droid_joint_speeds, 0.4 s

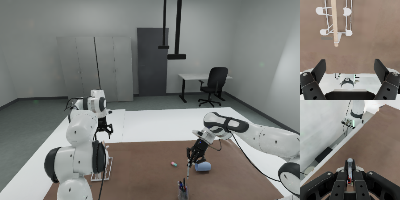R joints -2 -24 17 -132 51 90 -123, 295 -108 283, -43 61 -67, 79 61 5, 9. L joints -4 -2 3 -93 -2 84 0, 513 436 337, -15 -3 -99, 5 -100 3, 88. Camera -411 180 976, 93 -7 -36, -7 -100 0

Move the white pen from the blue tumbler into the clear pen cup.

[0.01, 0.14, 0.06, -0.21, 0.04, 0.28, -0.22, 1.00, 0.00, 0.00, 0.00, 0.00, 0.00, 0.00, 0.00, 0.00]
